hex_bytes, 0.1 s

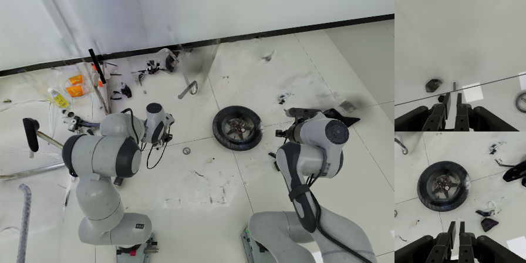R 391 867 465, -1 89 45, 100 3 -4, 10. L -176 1207 586, 0 100 0, 100 0 -2, 14. Camera 1256, 2 88 48, 100 -2 0

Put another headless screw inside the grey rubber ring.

8038117F47FF81780DE2880380B806800800800D66
